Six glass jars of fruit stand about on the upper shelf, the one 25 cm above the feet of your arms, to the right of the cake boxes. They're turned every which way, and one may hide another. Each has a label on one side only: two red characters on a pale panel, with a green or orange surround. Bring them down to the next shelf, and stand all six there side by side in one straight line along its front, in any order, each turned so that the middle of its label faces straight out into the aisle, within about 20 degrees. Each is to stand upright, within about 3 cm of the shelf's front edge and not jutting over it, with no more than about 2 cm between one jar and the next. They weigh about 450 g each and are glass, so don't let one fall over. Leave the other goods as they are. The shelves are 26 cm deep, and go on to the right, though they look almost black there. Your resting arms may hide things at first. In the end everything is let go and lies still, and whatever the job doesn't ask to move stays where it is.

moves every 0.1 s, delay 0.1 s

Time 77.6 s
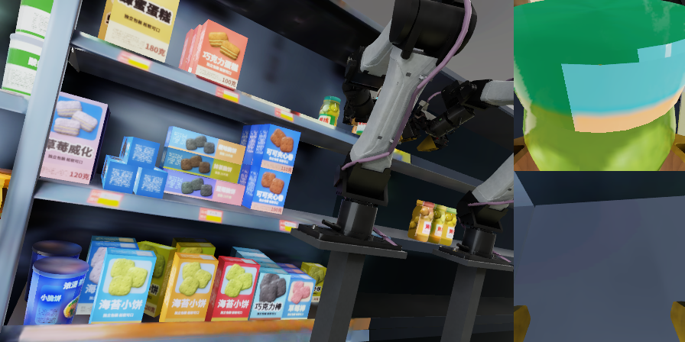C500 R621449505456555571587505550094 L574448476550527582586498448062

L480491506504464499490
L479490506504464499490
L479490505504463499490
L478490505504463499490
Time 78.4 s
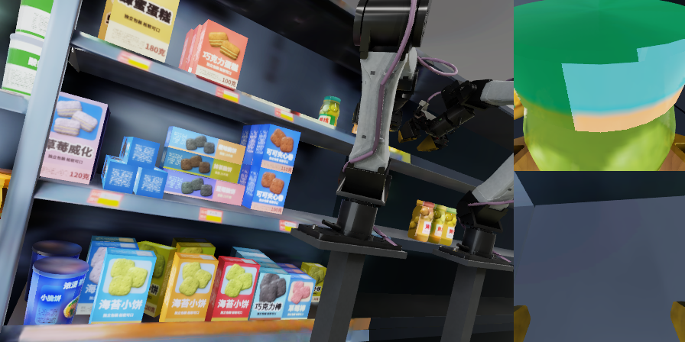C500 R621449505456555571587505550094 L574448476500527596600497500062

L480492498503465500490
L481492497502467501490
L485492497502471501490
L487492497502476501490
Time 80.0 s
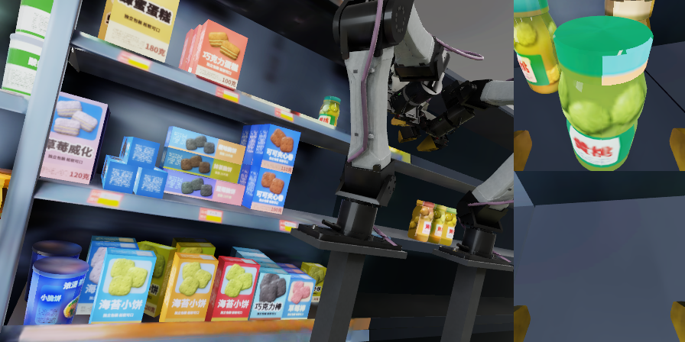C500 R621449505456555571587505550094 L574443468482530594598497520093

L501500490494532504500
L504499489495534504500
L504496488497536504500
L506492486499537504500
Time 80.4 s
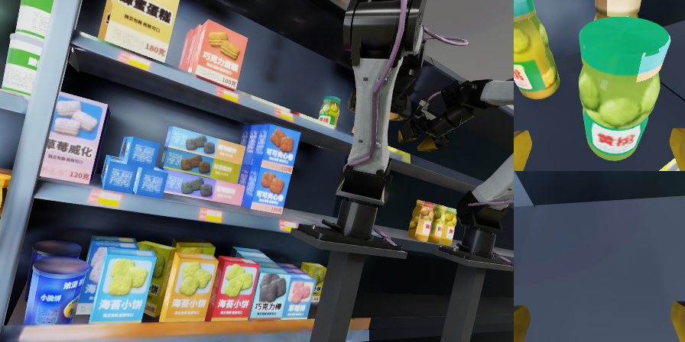C500 R621449505456555571587505550094 L569442466504535594600498496093

L506492485500538503500
L508491484501539502500
L508488483503540502500
L508486482505540501500
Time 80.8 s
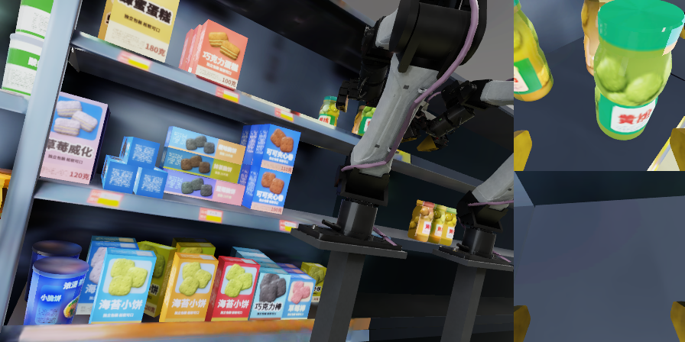C500 R621449505456555571587505550094 L564443464526539588596498472093

L506484481507539500500
L503486482508538499500
L502486484510536497500
L502487485511535495500
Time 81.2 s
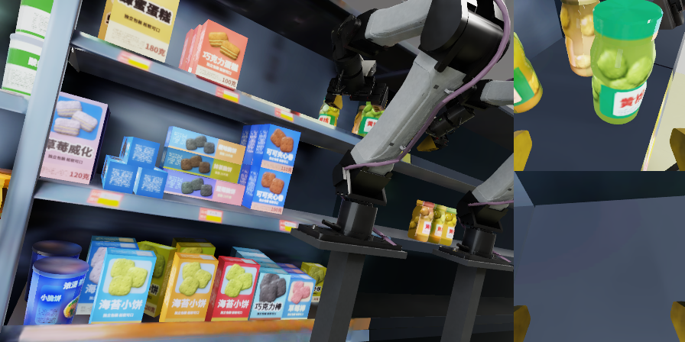C500 R621449505456555571587505550094 L558442462553538576583498444093

L503490492512531493500
L503490496513527492500
L506489496512520493500
L509490497509514495500
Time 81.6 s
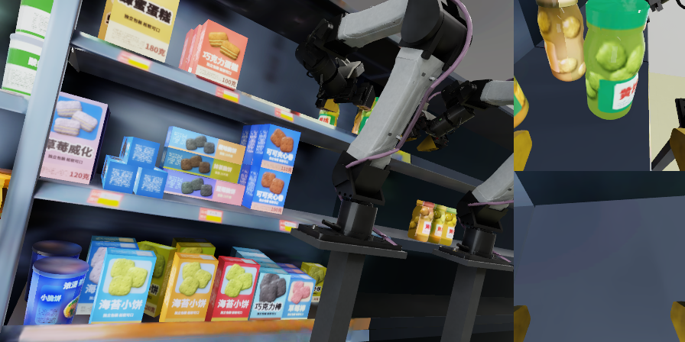C500 R621449505456555571587505550094 L556443464571532563568496426093

L512491497508509497500
L512492500506507497500
L510494503504506497500
L508497504503505497500
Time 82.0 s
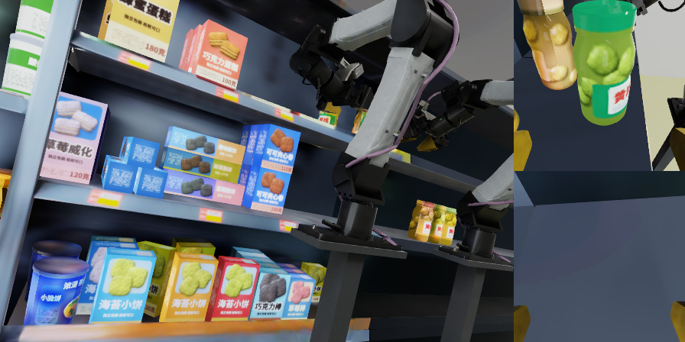C500 R621449505456555571587505550094 L558443464576529558561498421093

L506500505502504497500
L506500505501503497500
L506500504501503496500
L504499503500502496500
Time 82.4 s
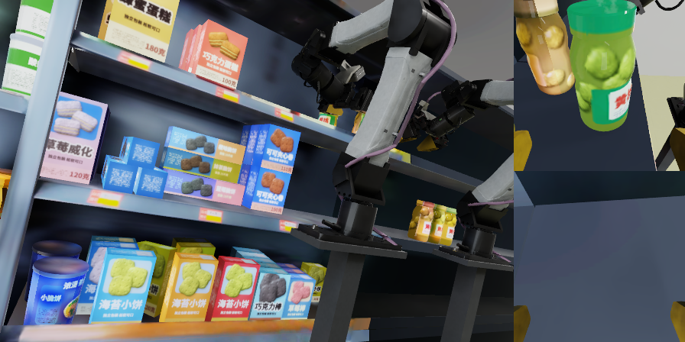C500 R621449505456555571587505550094 L560444466578528557559500419093

L502499501500502497500
L502498500500502497500
L502497499500502497500
L503496498501502497500
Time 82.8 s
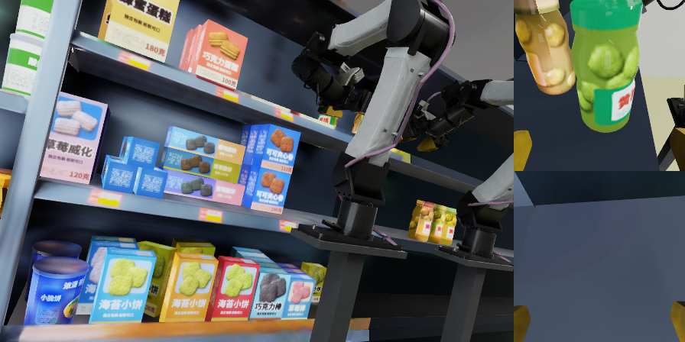C500 R621449505456555571587505550094 L560445467578528556559498419093

L503495498501502497500
L503495498501502497500
L502496498
L502497499
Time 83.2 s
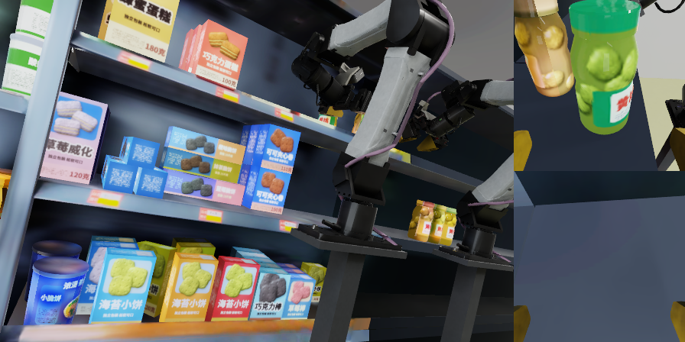C500 R621449505456555571587505550094 L560445467579526555558498419093

L501498500
hold
hold
hold
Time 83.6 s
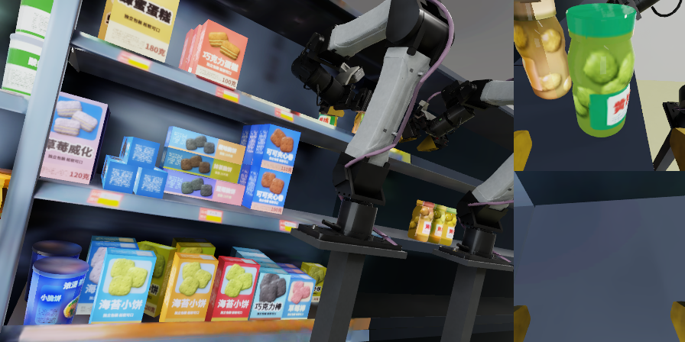C500 R621449505456555571587505550094 L561444466580525555557497418093

L507501509
L514504518501501502500
L524507524500502502500
L527509527500501502500
L516507523500498502500
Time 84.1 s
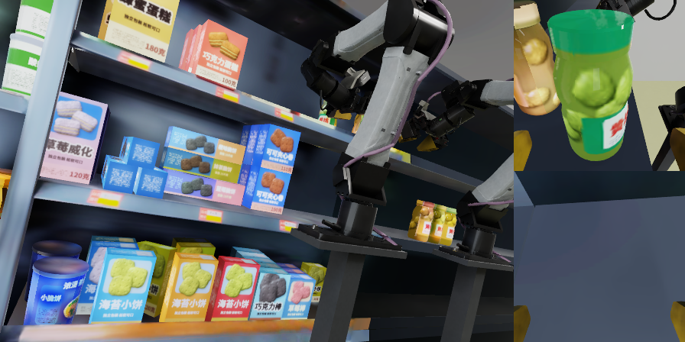C500 R621449505456555571587505550094 L568445470584524549551497414093

L512506521500495502500
L511506521500494502500
L507507517500494502500
L506506514500495502500
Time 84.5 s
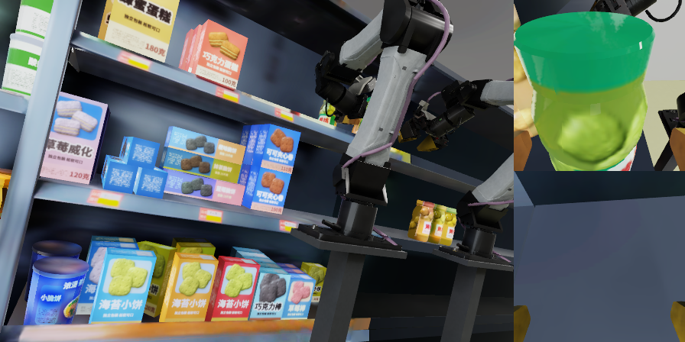C500 R621449505456555571587505550094 L576446474585524546548497413093

L502506513500494502500
L500508510499495502460
L499509507499496502460
L496508507499495502469
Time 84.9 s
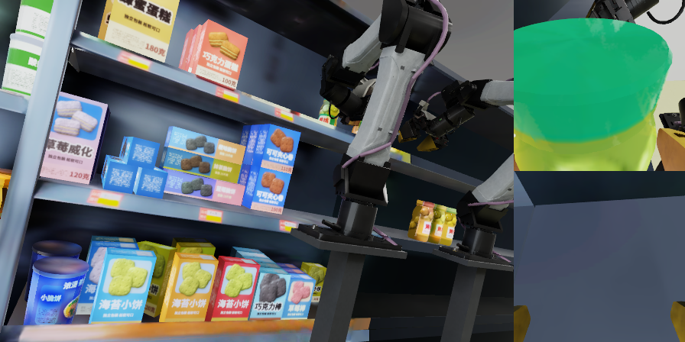C500 R621449505456555571587505550094 L578446476585524547549498413062

L496508505499496502484
L496508505499496502484
L496508505499496502484
L497494504499496501490
L497481503500497501490
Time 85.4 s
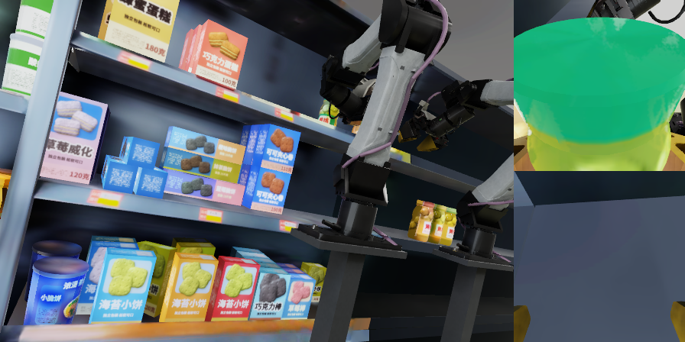C500 R621449505456555571587505550094 L578446476585524548550498413062

L497481503500497501490
L498482502
L499482500504499500490
L500482500505500500490
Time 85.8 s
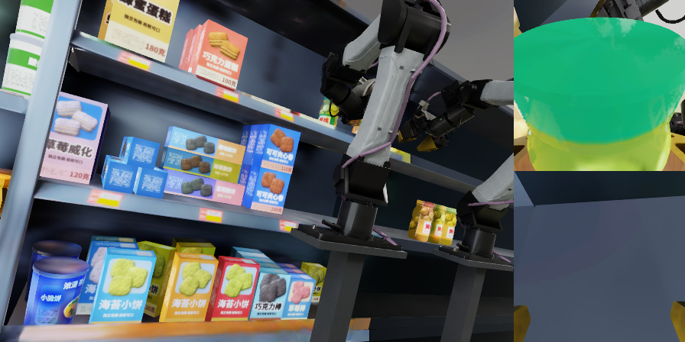C500 R621449505456555571587505550094 L577446476583527549552494415062

L500482500505500500490
L500482500505500500490
L500483500506501500490
L500484500506501500490
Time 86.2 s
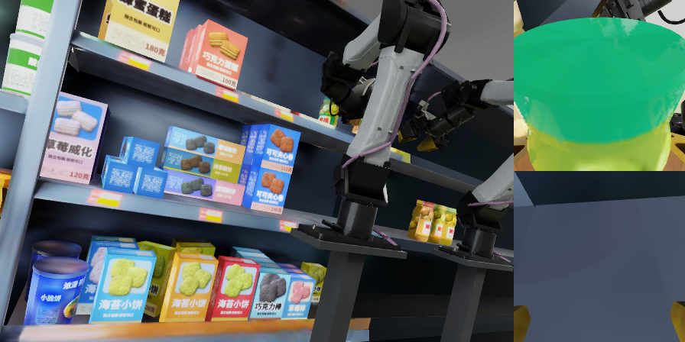C500 R621449505456555571587505550094 L577445477582528549553493415062

L501487499506502500490
L501490498505502500490
L501493498504502500490
L501494498503502500490
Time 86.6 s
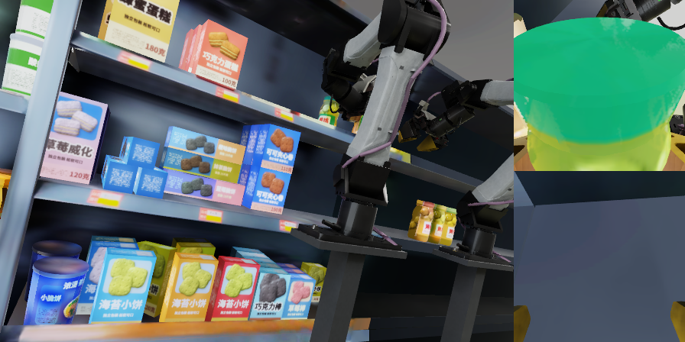C500 R621449505456555571587505550094 L577443477582527550553495415062

L502494498503502500490
L502496498503502500490
L501498498
L501499498
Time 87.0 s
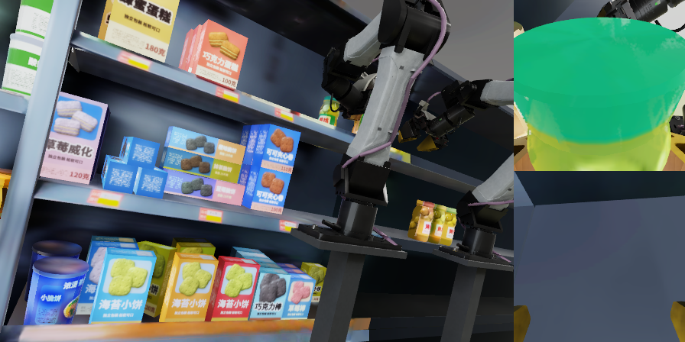C500 R621449505456555571587505550094 L577442477583526549552496415062

hold
hold
hold
hold
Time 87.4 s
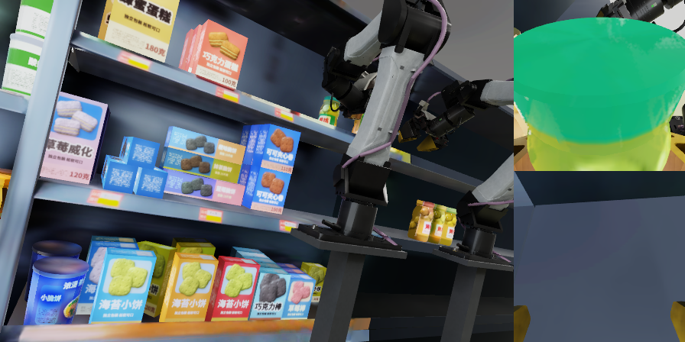C500 R621449505456555571587505550094 L577441476583526549551498414062

L500502500
L500503500
L500503500
L506503498497496500490
L512504496496492501490
L522500489497489501490
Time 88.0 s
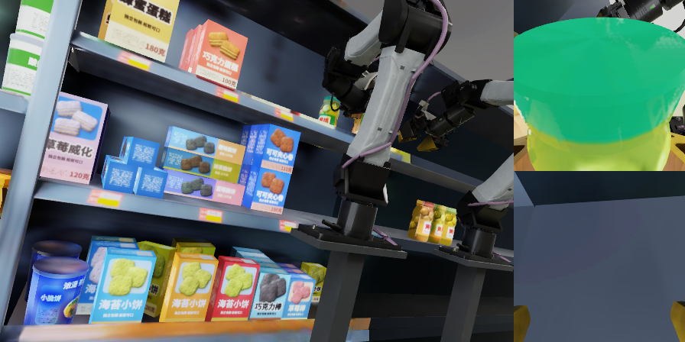C500 R621449505456555571587505550094 L578441476583525550552498414062

L528495487499487501490
L522494492500486500490
L521496495501484499490
L521500499502482499490
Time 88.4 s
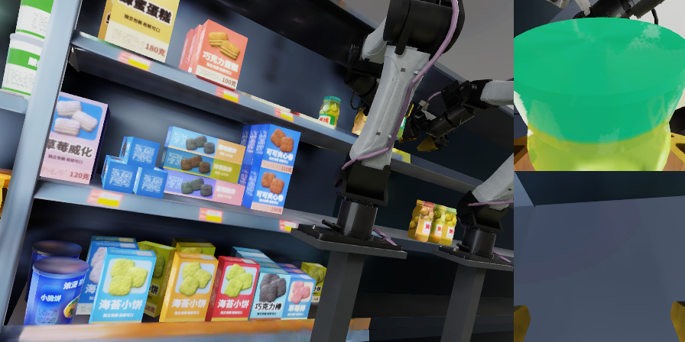C500 R621449505456555571587505550094 L590438466582525551553500415062

L519503501502482499490
L522506503504482497490
L520509507507480496490
L513508513507480496490
